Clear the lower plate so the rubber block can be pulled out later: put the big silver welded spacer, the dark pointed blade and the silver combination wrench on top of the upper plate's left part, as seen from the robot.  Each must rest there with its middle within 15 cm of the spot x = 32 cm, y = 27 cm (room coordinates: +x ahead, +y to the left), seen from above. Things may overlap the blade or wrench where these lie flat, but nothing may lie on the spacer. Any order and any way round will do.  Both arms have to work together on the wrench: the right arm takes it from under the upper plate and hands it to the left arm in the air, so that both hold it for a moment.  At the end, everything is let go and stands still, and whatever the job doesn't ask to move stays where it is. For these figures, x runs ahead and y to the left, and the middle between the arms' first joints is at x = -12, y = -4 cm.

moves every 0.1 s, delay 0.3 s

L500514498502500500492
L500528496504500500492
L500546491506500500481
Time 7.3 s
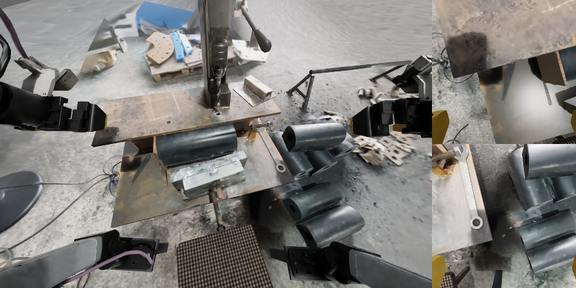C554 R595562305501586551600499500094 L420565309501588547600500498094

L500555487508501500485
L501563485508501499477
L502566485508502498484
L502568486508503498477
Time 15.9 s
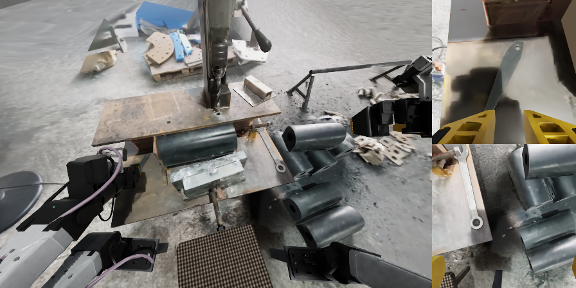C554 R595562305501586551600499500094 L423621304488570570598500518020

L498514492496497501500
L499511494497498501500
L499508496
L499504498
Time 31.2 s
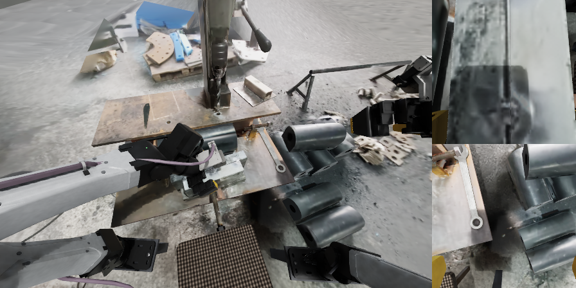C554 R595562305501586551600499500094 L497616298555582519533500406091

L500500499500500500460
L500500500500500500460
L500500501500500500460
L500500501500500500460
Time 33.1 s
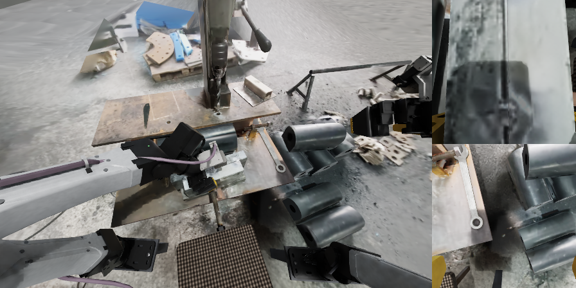C554 R595562305501586551600499500094 L497616297553583518532500405074

L509480505504501494490
L509480505504501494490
L509481505503501494490
L509481505503501494490
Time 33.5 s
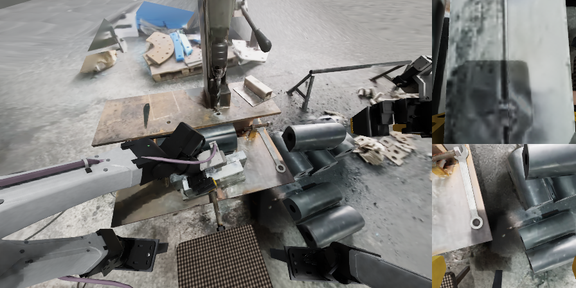C554 R595562305501586551600499500094 L497616297552583518532500405074

L509481505504501494490
L509482505504501494490
L509481505504501494490
L509481505504501494490
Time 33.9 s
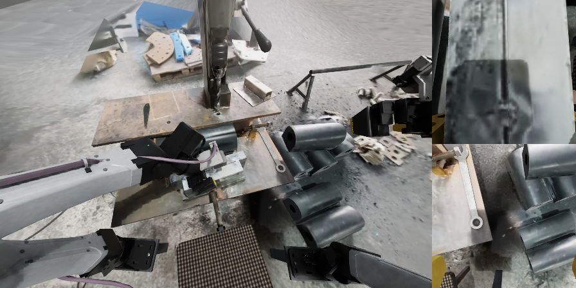C554 R595562305501586551600499500094 L497616297552584517533499405074

L509481505504501494490
L509481505504501494490
L507479505504501494490
L505476506504501493490
L502469507505501493490
L499463508506501492490
L495454510507501491490
L492445511509501490490
L489434512512502488490
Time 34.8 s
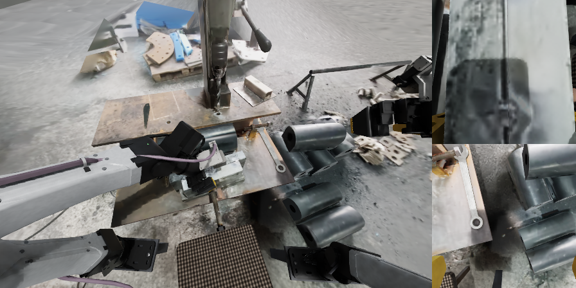C554 R595562305501586551600499500094 L496615297551584516533498406074

L490424513514503486490
L500427513516504485490
L511431513517506483490
L500500500500500500490
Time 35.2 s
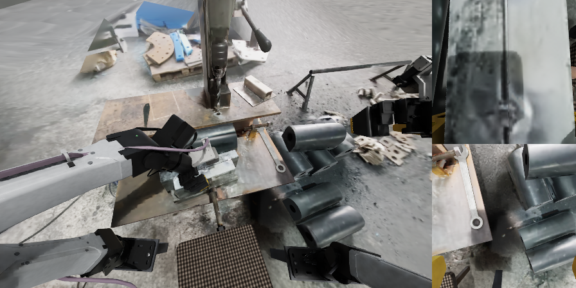C554 R595562305501586551600499500094 L487612297545588513538494408074

L500500500500500500490
L503503500
L506507501
L508511501
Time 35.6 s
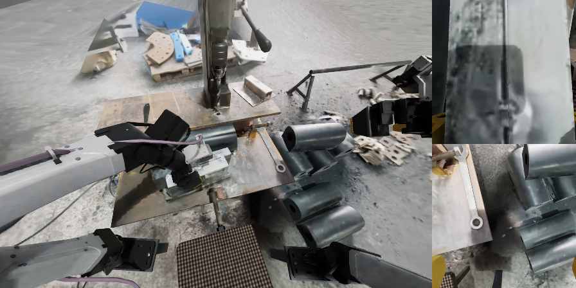C554 R595562305501586551600499500094 L484612298541590514540496409074

L509516500
L509519498
L513522495
L511527495
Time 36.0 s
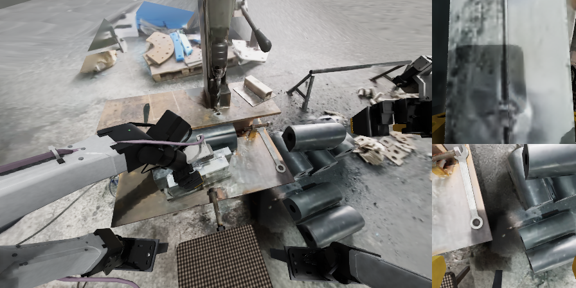C554 R595562305501586551600499500094 L485612299541590516541497409074

L507528491496501500490
L503530488495501502490
L502533487495501503490
L502536486494501503490
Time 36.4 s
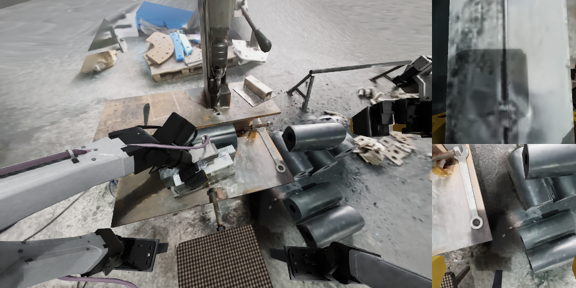C554 R595562305501586551600499500094 L490614301544588519541499409074

L500539485494501504490
L496536484493501505490
L494536484493501505490
L493536484493501506490
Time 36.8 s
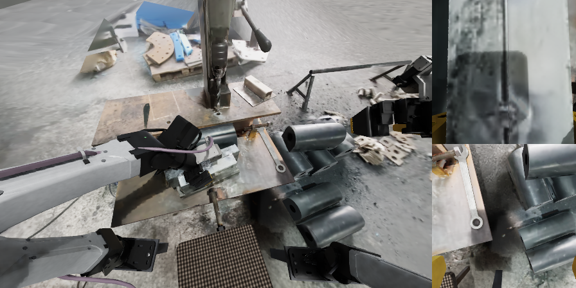C554 R595562305501586551600499500094 L493615302546586521541500409074

L493536484493501506490
L493534484493502505490
L492532483493502505490
L490527483493503506490
L489522482493505505490
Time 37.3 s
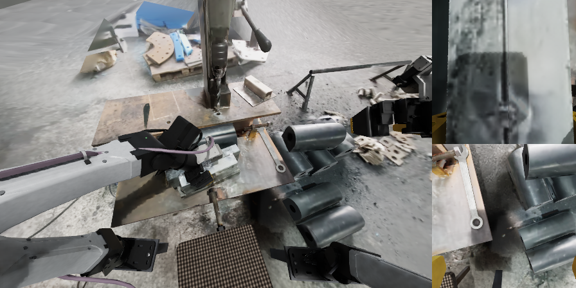C554 R595562305501586551600499500094 L493615302547586521541500409074

L488515482493506505490
L487507481493508504490
L484496480494509504490
L483486479495510502490
L479473482496507500490
L477461486498505498490
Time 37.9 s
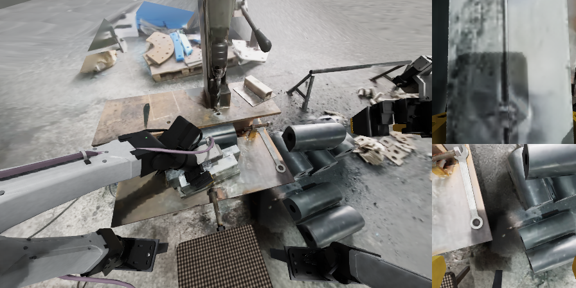C554 R595562305501586551600499500094 L492615300545587518539499408073

L485463492502503496490
L500500500500500500490
L500500500
L506507504
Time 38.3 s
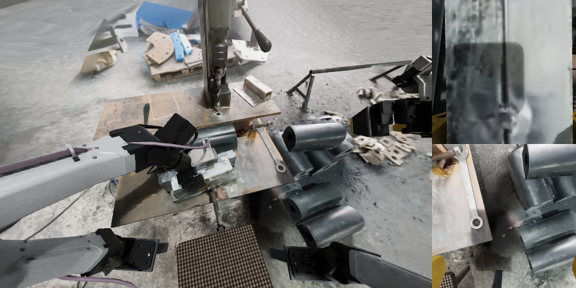C554 R595562305501586551600499500094 L488615297542590511536495407074

L505510502
L505513498
L506517498
L506521496
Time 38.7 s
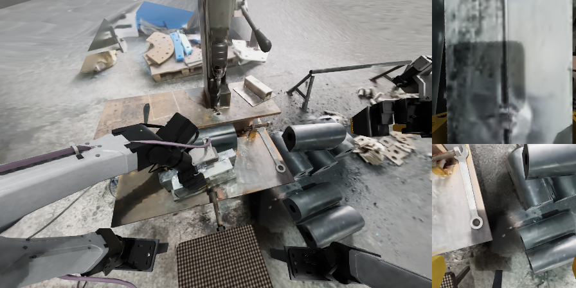C554 R595562305501586551600499500094 L488615298541591512537496407074

L503521493496501501490
L499521490495501502490
L496521489494501502490
L495521488493501502490
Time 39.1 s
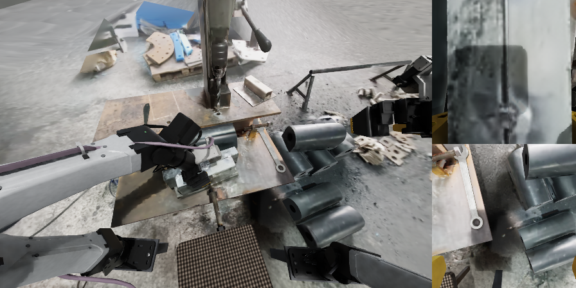C554 R595562305501586551600499500094 L491615301543589516537499407073

L495521488493501502490
L496520488494501502515
L496520488494501502515
L495521488493501502513
L480533484490499511500
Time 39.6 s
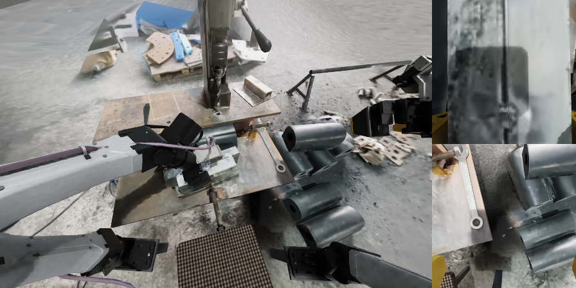C554 R595562305501586551600499500094 L492615301543589517537500407074

L478535487492498513500
L480533489493498512500
L483528491496498506500
L488520494500499499500
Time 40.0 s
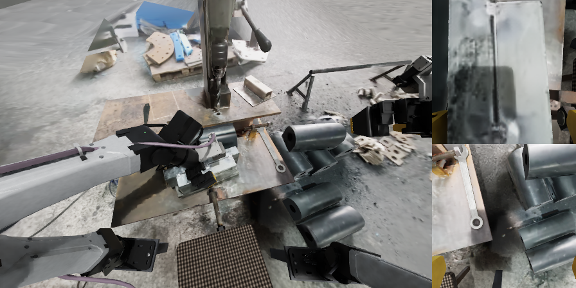C554 R595562305501586551600499500094 L496612301551584516534497406087

L493511494503500493500
L497501496505500489500
L500494497504501491500
L500494497501501494500
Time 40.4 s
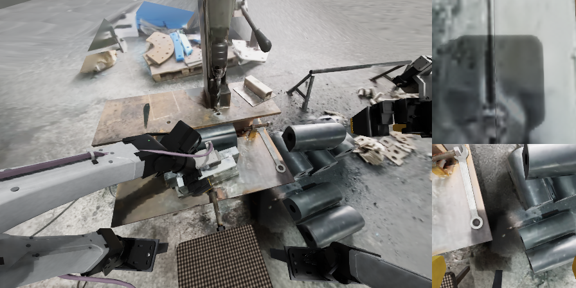C554 R595562305501586551600499500094 L490622298546587516537497407088

L501496498500501496500
L501496498500501497500
L501496498
L501496498
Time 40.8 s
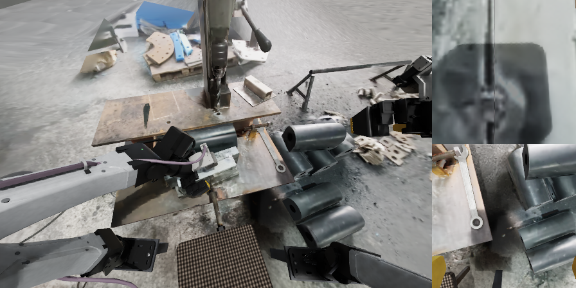C554 R595562305501586551600499500094 L490621298551584518537497407088

L501496498
L501496498
L501497498
L501497498
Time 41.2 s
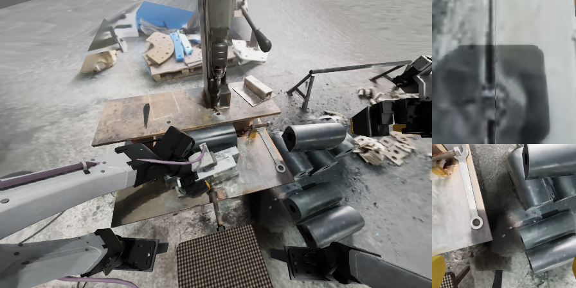C554 R595562305501586551600499500094 L490621298552583518537497407088

L502497499
L502497499
L502497499
L503495502501501499500
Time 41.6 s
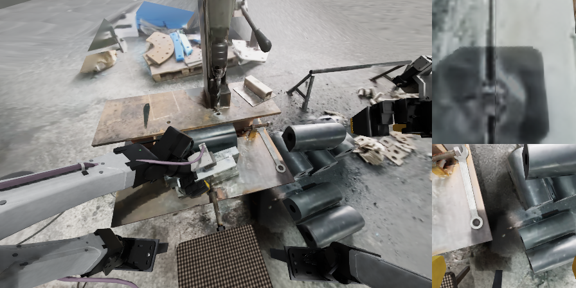C554 R595562305501586551600499500094 L490621298553583518537497407088

L504492504502502498500
L505489507502502498500
L506487510503502498500
L507484512504502498500
L508483515505502497500
L509483515505502497492
L508485514505501498492
L508487513505501498495
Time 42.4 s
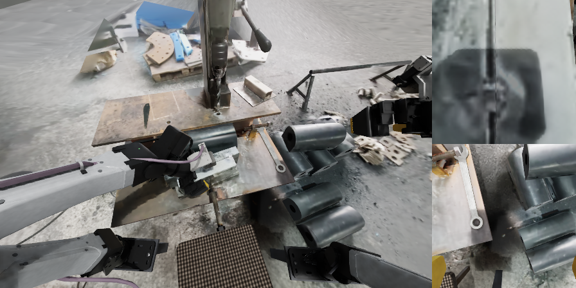C554 R595562305501586551600499500094 L490620298553583517536496407088

L508488512505501498500
L507489512504501498500
L507489511504501499500
L506492510504500499500
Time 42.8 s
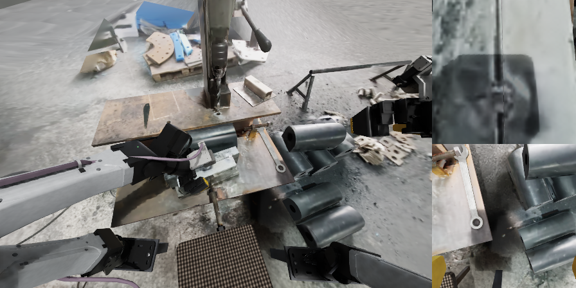C554 R595562305501586551600499500094 L490619299554583517536497407081

L501499507503499501500
L498504505501498503500
L497504504501498503500
L497503505501498502500
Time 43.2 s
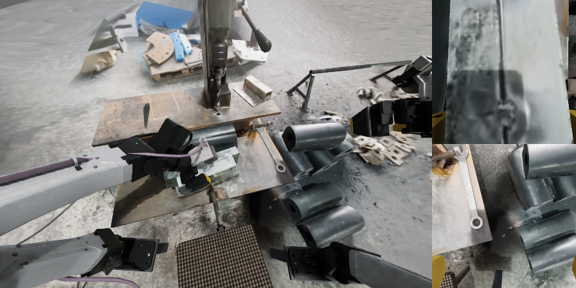C554 R595562305501586551600499500094 L492615301557580519534498406080

L498501503
L499501502
hold
hold
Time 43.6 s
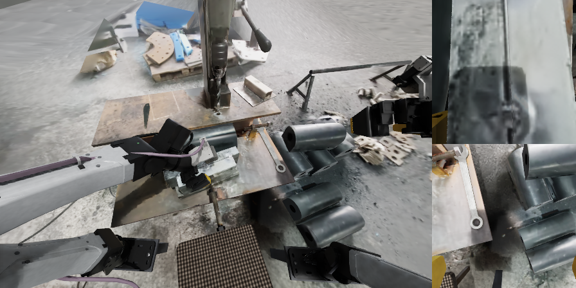C554 R595562305501586551600499500094 L492616301556581519535498406080

hold
L500500501501500501460
L500500501501500501460
L499500502501499500460
L499500502501499500460
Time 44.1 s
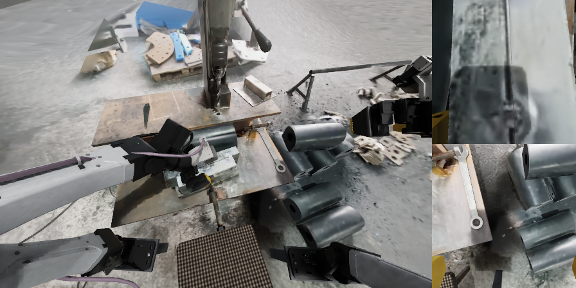C554 R595562305501586551600499500094 L492616301556581519534498406074

L499500502501499500460
L501494503
L502489504502500499490
L504483506503500498490
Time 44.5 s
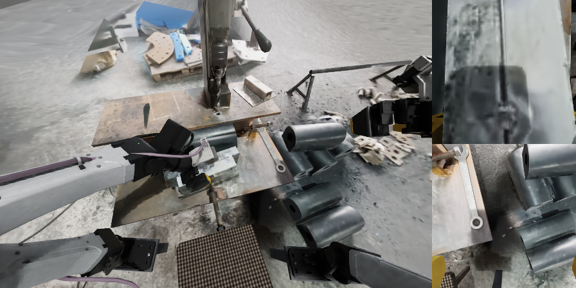C554 R595562305501586551600499500094 L492616301556581519534498406075

L506478507503500497490
L505478507504500497490
L505478508504500496490
L505478508504500496490
L505478508504500496490
L505478508504500495490
